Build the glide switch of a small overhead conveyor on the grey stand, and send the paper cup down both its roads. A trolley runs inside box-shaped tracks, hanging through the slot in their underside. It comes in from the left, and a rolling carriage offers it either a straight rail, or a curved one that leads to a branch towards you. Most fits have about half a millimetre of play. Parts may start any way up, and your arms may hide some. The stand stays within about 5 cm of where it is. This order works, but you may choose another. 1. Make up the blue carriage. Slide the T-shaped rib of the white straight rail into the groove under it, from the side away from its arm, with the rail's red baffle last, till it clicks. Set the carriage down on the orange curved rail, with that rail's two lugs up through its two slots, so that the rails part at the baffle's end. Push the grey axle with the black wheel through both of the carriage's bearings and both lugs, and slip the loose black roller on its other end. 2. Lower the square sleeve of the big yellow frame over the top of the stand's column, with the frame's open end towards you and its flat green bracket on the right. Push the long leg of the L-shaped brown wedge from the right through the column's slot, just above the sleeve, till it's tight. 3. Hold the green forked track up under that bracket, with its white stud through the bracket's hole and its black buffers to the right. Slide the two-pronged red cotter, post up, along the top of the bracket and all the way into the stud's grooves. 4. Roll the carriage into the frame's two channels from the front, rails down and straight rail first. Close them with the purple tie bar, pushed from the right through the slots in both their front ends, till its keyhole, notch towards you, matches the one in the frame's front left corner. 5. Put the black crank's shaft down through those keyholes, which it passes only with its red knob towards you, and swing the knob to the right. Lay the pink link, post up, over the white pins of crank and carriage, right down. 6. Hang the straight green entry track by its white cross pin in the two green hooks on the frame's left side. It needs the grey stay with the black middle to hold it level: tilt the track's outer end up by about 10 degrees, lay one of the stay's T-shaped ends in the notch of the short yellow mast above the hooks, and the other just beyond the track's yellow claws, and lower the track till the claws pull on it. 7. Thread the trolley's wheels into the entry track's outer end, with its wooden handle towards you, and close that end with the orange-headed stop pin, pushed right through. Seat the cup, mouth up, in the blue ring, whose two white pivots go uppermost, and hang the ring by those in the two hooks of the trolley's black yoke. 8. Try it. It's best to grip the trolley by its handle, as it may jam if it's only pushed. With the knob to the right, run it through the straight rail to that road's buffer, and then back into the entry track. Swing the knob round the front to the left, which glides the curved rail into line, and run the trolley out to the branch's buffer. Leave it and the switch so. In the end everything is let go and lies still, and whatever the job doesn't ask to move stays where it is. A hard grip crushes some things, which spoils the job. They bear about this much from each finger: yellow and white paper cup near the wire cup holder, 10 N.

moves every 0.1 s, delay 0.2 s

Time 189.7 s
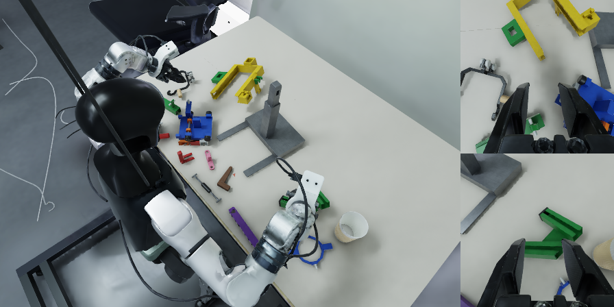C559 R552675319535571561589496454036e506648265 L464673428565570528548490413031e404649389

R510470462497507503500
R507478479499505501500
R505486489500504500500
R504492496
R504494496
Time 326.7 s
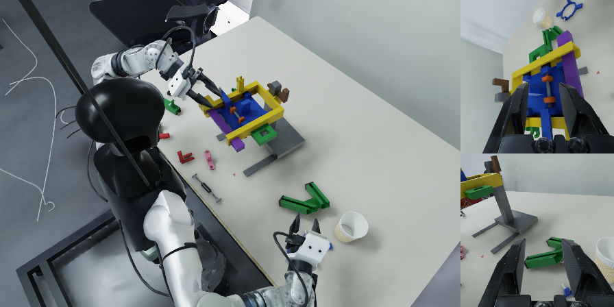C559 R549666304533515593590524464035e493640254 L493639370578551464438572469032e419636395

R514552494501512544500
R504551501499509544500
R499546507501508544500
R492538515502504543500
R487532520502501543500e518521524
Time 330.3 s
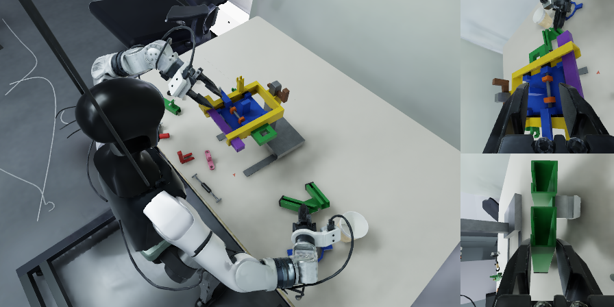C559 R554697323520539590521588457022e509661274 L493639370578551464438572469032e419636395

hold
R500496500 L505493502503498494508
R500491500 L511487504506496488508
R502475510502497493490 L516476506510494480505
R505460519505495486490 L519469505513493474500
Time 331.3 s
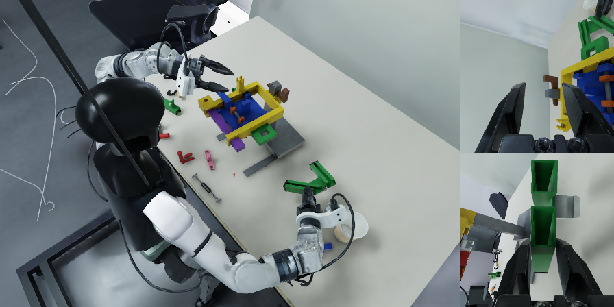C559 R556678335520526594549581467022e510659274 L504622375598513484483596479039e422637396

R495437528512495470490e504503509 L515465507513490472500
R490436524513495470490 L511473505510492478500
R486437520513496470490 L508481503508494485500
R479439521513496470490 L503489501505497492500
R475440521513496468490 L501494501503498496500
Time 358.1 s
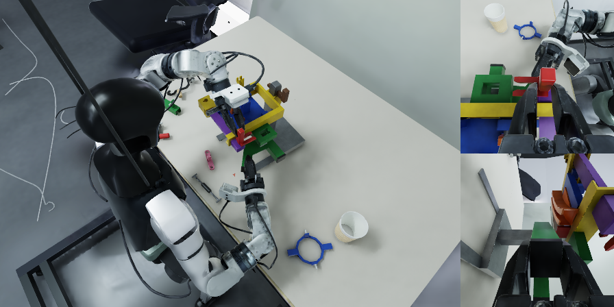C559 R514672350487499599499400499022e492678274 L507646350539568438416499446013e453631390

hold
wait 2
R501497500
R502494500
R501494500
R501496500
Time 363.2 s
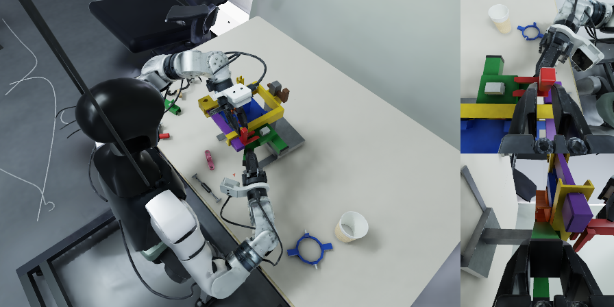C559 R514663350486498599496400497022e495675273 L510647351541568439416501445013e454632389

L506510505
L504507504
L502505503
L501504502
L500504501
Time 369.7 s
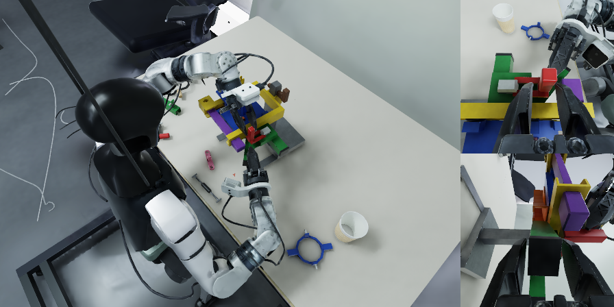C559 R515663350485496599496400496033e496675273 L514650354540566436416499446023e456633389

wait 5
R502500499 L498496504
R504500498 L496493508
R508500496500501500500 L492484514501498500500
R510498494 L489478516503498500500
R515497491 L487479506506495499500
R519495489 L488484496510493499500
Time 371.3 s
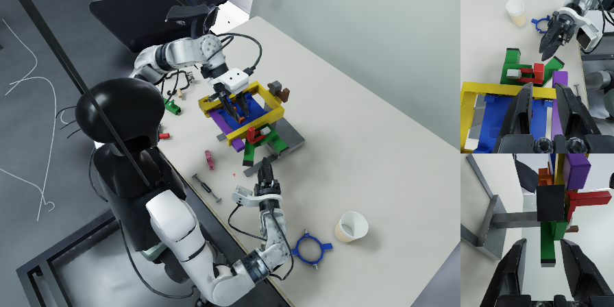C559 R526665341499502600514401502033e496669267 L508640357547574452422510438011e451624389

R523492477496521528500 L499511495508500498500
R523493476496521528500 L501512494507500498500
R523493476496522529500 L502514494507501498500
R523494476496522529500 L502513494507501498500
R522496475495521529500 L502513495507501498500
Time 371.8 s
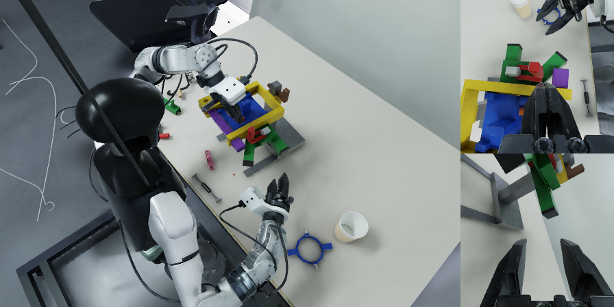C559 R535665330527517595556417498033e490662258 L508643355551577462423520439000e452624388

R522497474494521528500 L501512495507501497500
R522497474494521528500 L501512496507501497500e500501500
R521498474495521529500 L501511495507501496500e499500500
R521498473495522529500 L501513495507502497500
R522500471494523530500 L501512494507502497500
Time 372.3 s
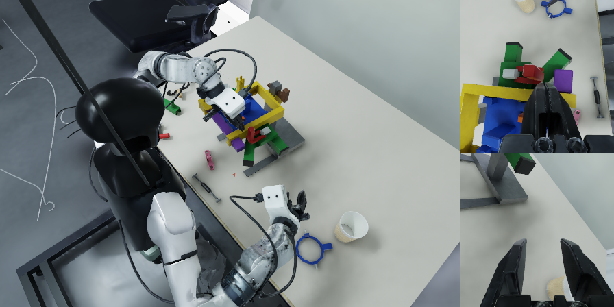C559 R544665320542541581583447484033e491652254 L509648354554578469424529442000e453626388

R522500470494523530500 L501512495507502497500
R522499470494523530500 L500511495506502497500
R522499469495524530500 L500510496506502496500
R518499473496521525500 L502508497505502496500
R514499479498517519500 L503506498505501496500
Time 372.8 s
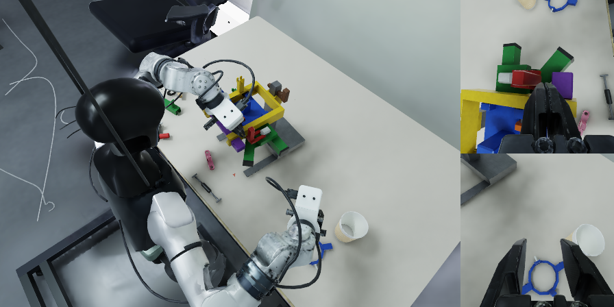C559 R552666309540568561590483460033e498641257 L510652352558578475425539447000e454626388

R508501486499510511500 L504504500503501498500e498497500
R505498493500505504500 L504503502e497495500
R503497497 L502503501
R503496499 L502502501
R503496499 L502501502
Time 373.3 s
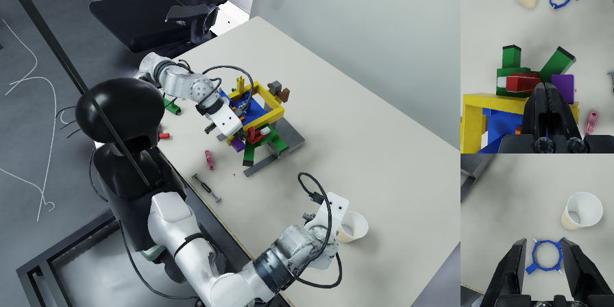C559 R555667303535577553585497448033e502634261 L510653351560577477425544451000e454626388

R503495500 L501500502
R503496500 L501500502
R502496500 L501500502
R501498500
hold
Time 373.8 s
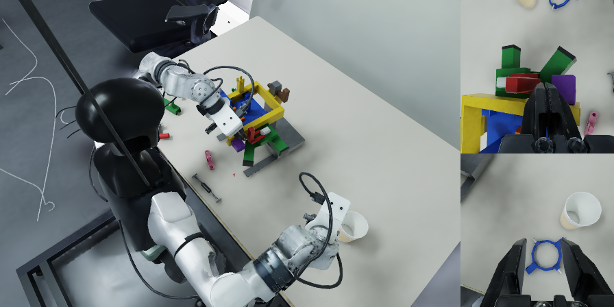C559 R556666303536577553585497447033e502634261 L511653352560577477425543450000e454626388

hold
hold
L502500501
L503500502500499499500
L505500503
L506500503
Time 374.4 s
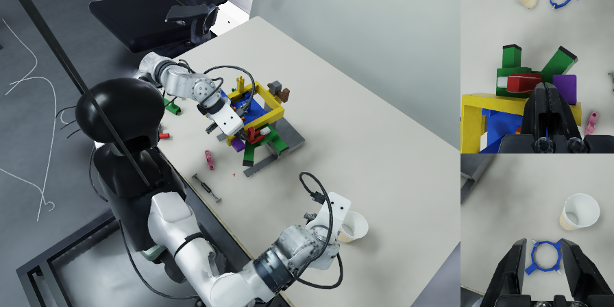C559 R556666303536576554585497447033e502634261 L511653352560577477425543450000e454626388

L508500504
L508500504
L507499504
L508499507501498499500
L509498508501497498500
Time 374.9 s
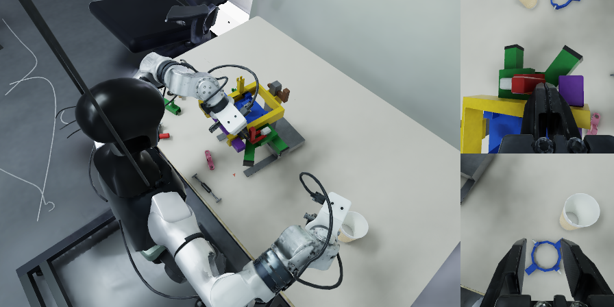C559 R556666303536576554585497447033e502634261 L513654352559577475424542450000e454626388

L511498510502496498500
L500500500500500500500
L500500500
hold
hold
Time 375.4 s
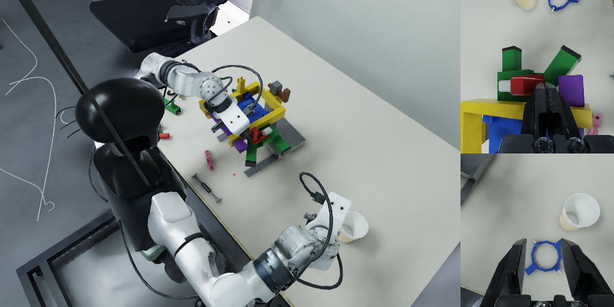C559 R556666303536576554585497447033e502634261 L514654352557578474423540451000e455626387

hold
L501500502
L502500502
L505499504
L507499505501498499500
L509499507501497499500
L511498510502495498500
L512497512502494498500
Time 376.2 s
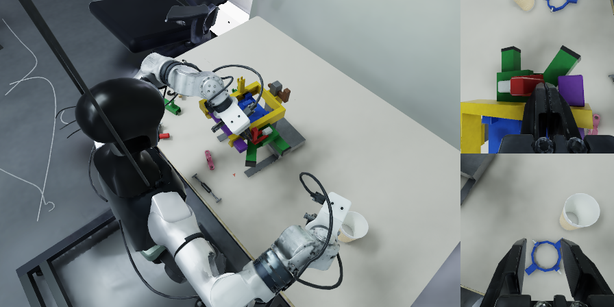C559 R556666303536576554585497447033e502634261 L514654351556578473422539451000e455626387

L511497512502494498500
L511497514502494497500
L512497515502493497500
L514497517503493497500
L514497518503492497500
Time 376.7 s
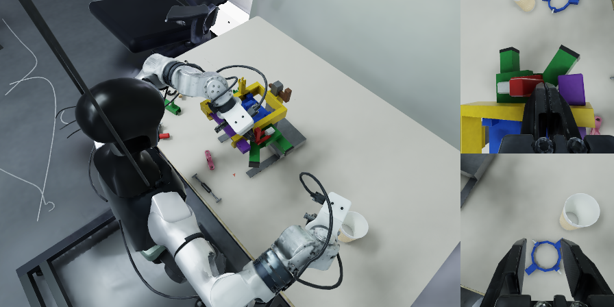C559 R556666303536576554585497447033e502634261 L516654351556578473422539451000e457626386

L514496519503492497500
L500500500500500500500
L500500500
L498500499
L498500494
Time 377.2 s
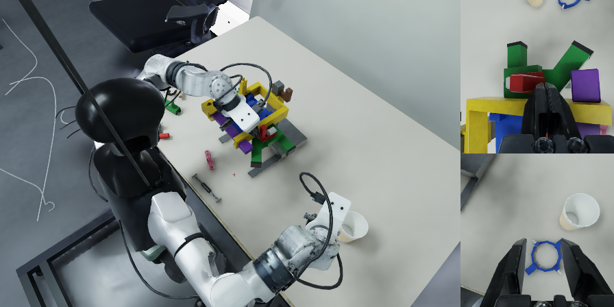C559 R556666303536576554585497447033e502634261 L520654355559578478426541447000e457626385

L498500494
L498500494
L498500494
L500500496
L502500498
L504500501
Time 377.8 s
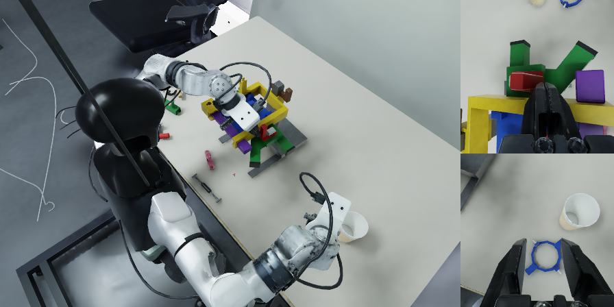C559 R556666303536576554585497447033e502634261 L519654354558578476425540448000e457626385

L505500504
L505499504
L505499504
L504499504
L503499503
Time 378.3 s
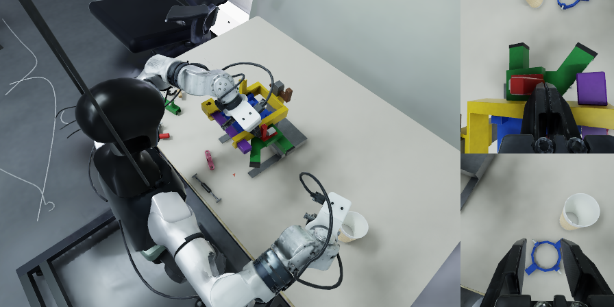C559 R556666303536576554585497447033e502634261 L520654354557578475423539449000e458626385

L502499502
L502499502
L502499502
L502499502
hold
hold
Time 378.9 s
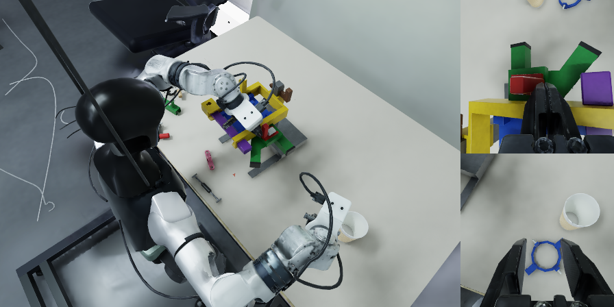C559 R556666303536576554585497447033e502634261 L521654355557578475424540449000e458626385

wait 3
L498499498
L496500497
L492498494
L490496492
L489494491
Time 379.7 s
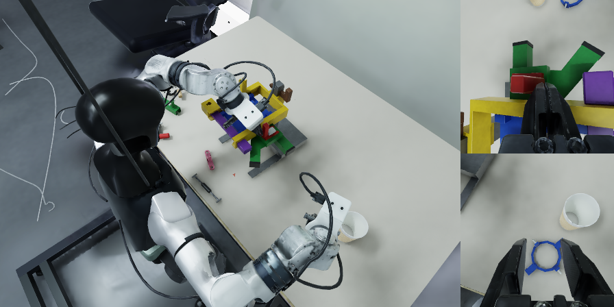C559 R556666303536576554585497447033e502634261 L521654356558578477425540448000e458625385

L490491491
L491490493
L491490493
L490491494498501501500
L488492495497501501500
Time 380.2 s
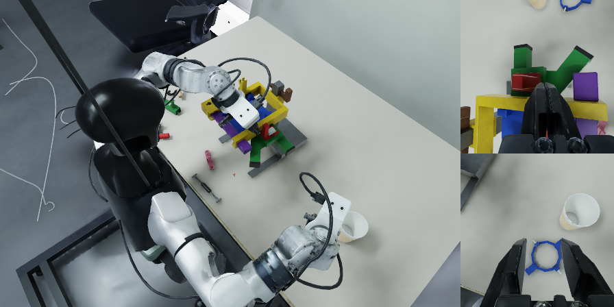C559 R556666303536576554585497447033e502634261 L518649354559578477425541447000e456623385

L487493496496501501500
L486493496496502501500
L486494496496502501522
L486494497496502501522
L486494498495502500516
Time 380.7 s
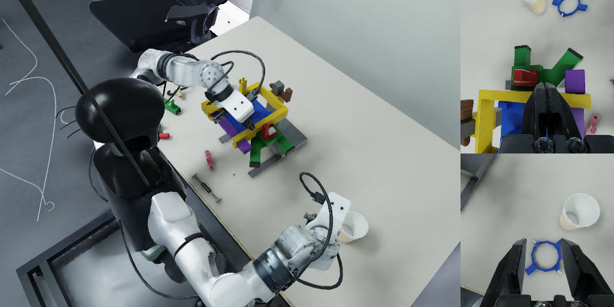C559 R556666303536576554585497447033e502634261 L515645354559576474426538444006e454622386

L486495499495502499500
L487495500495501499500
L489496500495500498500
L490493503494499497500
L490491505494498496500
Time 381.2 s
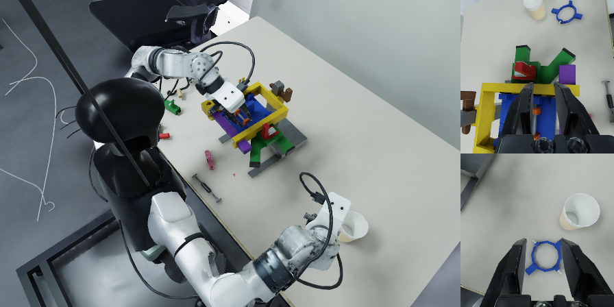C559 R556666303536576554585497447033e502634261 L511641356562572470429537441021e448623389

L488481516491494490500
L485473527488489485500
L480477540487483484500
L477485545487481486500
L473499548489479490500
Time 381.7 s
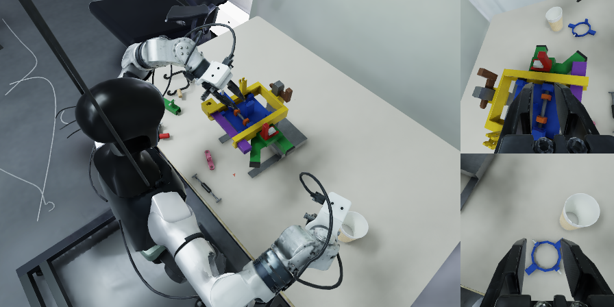C559 R556666303536576554585497447033e502634261 L506632368579555473447538424021e438627393

L472503546492479492500
L473516540494480498500
L475527537494481503500
L478541529493485508500
L479547524493487511500
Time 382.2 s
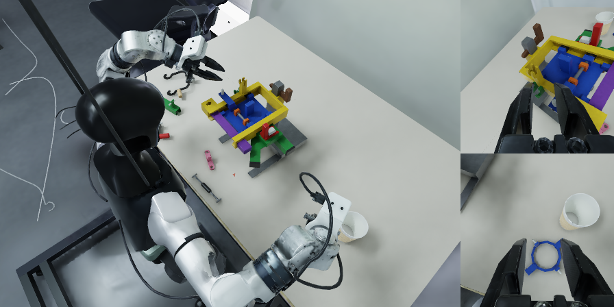C559 R556666303536576554585497447033e502634261 L495637392588548499483528406021e420635395

L477549518493488513500
L474550516493488514500
L470551513494488515500
L468549510494489515500
L465546506495490516500
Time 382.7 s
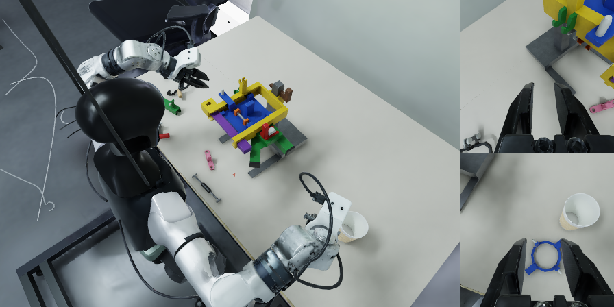C559 R556666303536576554585497447033e502634261 L483660405574566513503516401021e409634390

L463544505495490516500
L459541499495491517500
L455542496494491519500
L447535488495493523500
L440532480495495528500
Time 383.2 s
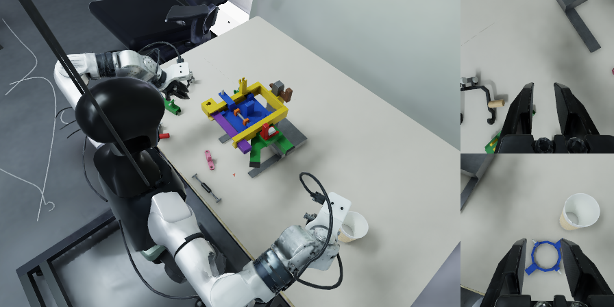C559 R556666303536576554585497447033e502634261 L464678411551583523517516403021e404624383

L439526471495501532500
L443526464493505534500e498499498
L460529474494505526500
L475531485496503517500
L489521494498501507500
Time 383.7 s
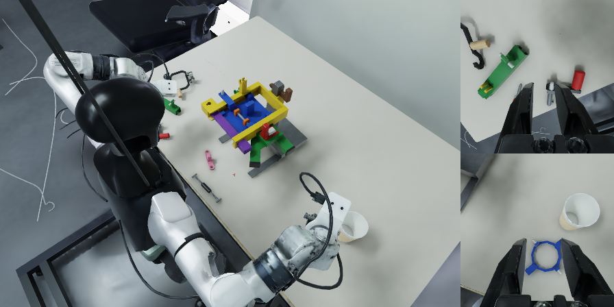C559 R556666303536576554585497447033e502634261 L443688402515597519509518402021e403619379

L492510495499501504500
L494504495499500503500
L494505494497500503500e499503502
L494505493497500503500
L493505493497500503500
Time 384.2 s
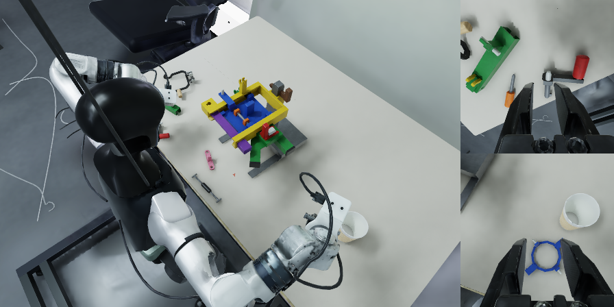C559 R556666303536576554585497447033e502634261 L442692402512597520508519402021e403622382

L493504495498500503500
L498502496
L499501497
L499501498
hold
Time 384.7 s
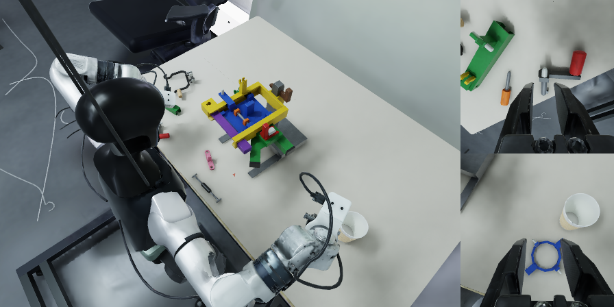C559 R556666303536576554585497447033e502634261 L440693401509598518507517402021e403623382

hold
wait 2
L502506502
L503512503
L501512504500500501500
L499509509
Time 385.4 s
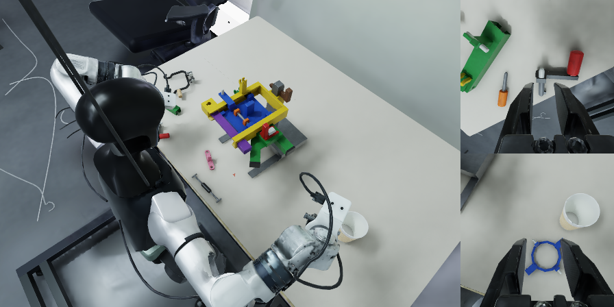C559 R556666303536576554585497447033e502634261 L441695399510598515506514401021e403624383

L499507510
L500507510
L500506509
L499506508
L498505508
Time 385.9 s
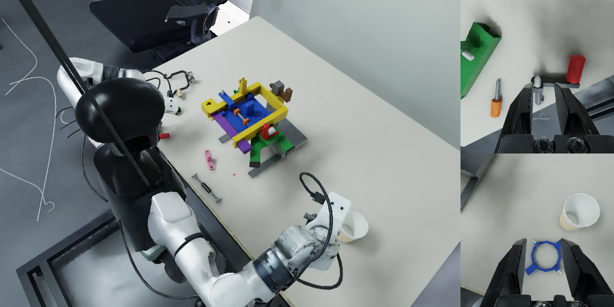C559 R556666303536576554585497447033e502634261 L441700400509599514505514401021e404630386

L499506507
L499504507
L498502506
L496500506502499501478
L498500505501499500478
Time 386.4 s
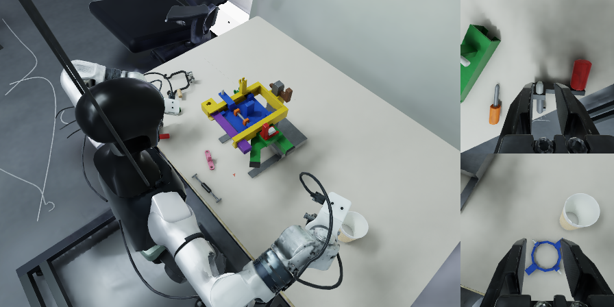C559 R556666303536576554585497447033e502634261 L442702401509598515505515401021e404632387

L498499504501499500491
L498499504501499500495
L498500504501499501495
L499500502501499500495
hold
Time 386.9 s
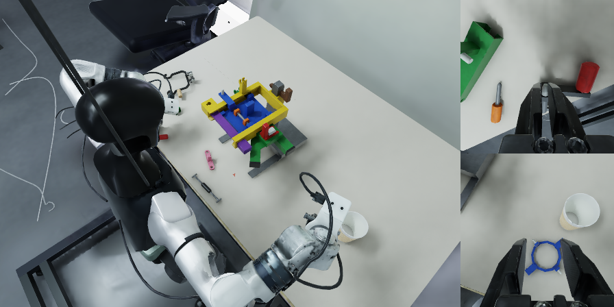C559 R556666303536576554585497447033e502634261 L441702401509598516506515401006e404632387

hold
hold
hold
hold
R496495512504497499500 L501497499
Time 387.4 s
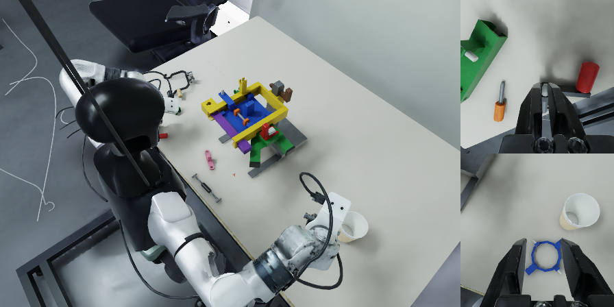C559 R556666303536576554585497447033e502634261 L441701402509598517506517402006e404631387

R492491524507493498500 L500494499
R483484540510488495500 L505488499498500498495
R477482548511484494500 L511483498496500494495
R471479552511481493500 L522480495493501489495
R469479551510481492500 L527478495492501486495
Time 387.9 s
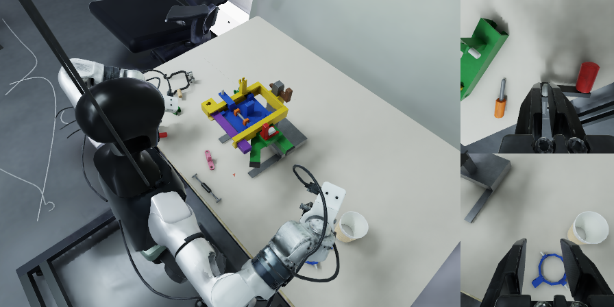C559 R552660314534568565590497457033e502634262 L442699401510598514507514401006e404630386

R466477549509481491500 L534477494491503483495
R463477547509480490500 L533475495490503482495
R460477544508480489500 L540466494488506477495
R459476542507479488500 L546456493487508472495
R457477541507479487500 L547447491488512469495
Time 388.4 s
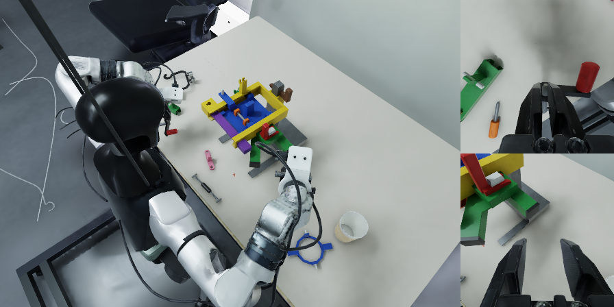C559 R537650336521554582598487484033e504631264 L454689398533594498504497400006e403627385

R457478540508479486500 L544442491489515469495
R457479541509479486500 L536437490490518470495
R458478542510479487500 L530434489492519471495
R459480542510480488500 L519431487494521472495
R459479543510480489500 L513429485495523472495
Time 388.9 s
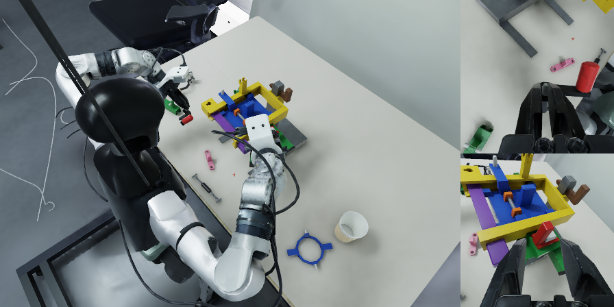C559 R518641354502543590592464515033e504621270 L472666393566569470477480405006e404629386

R466481535509484491500 L507430486496524472495
R473481527509488493500 L503433486496524473495
R487481515508494495500 L506448490494519476495
R494479508507497494500 L511461494491515478495
R501484503505500496500 L518479496489512477495
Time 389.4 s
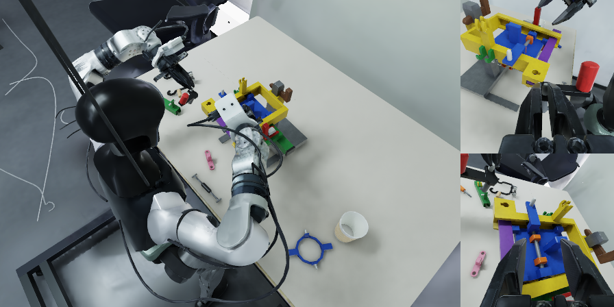C559 R504639367485538591583455532033e505614280 L477638386571536440439490422006e409636391

R505492501502502499500 L522489498489511476495
R505494501 L518499499492507480495
R506496500 L512502500495504485495
R504497500 L505503501498500492495
R503498500 L502497500500500495495
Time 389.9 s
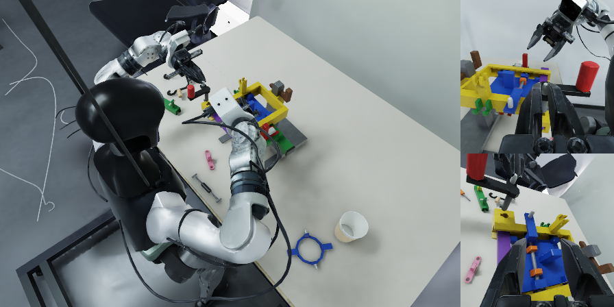C559 R503635368486536592581451532033e506615281 L484636384567505426426496433006e417646395

R502499500 L500494499501500497495
L499493498501501497495
L499493498501501497495
L499493498501501497495
L499495499
L499496499
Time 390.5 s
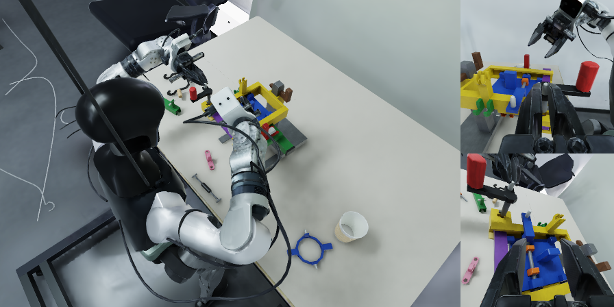C559 R504635368487535593582451530033e506615281 L485636384568503426426498432006e418648395

L500498499
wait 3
L499502500
L498505500501500500495
L498505500
L499504500
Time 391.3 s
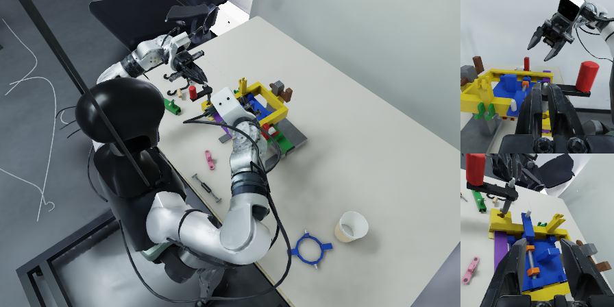C559 R504635368487535593582451530033e506615281 L485635384568502426426500432006e418648395

L499502499
L499502499
L499502499
L499502499
L500502499
L500502499
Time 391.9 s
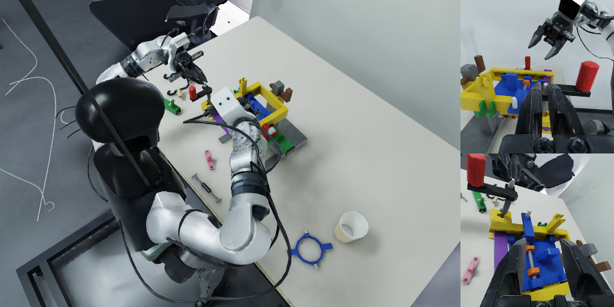C559 R504635368487535593582451530033e506615281 L485636385568502427427500432006e417648395

hold
L500502498501501501495
L500503498502502501495
L500503498
hold
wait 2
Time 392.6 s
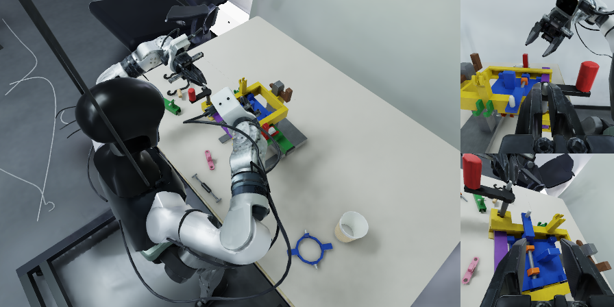C559 R504635368487535593582451530033e506615281 L484637384567504426426501433006e418648395

L501501501498500499495
L501502501
L501502501
L501503502
L500503502
L500504502
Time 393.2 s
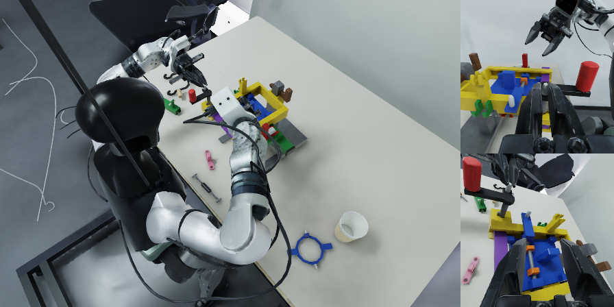C559 R504635368487535593582451530033e506615281 L484637384566503425425501434006e418649395

L501506502
L501506502
L500500500500500500495
L500500500
hold
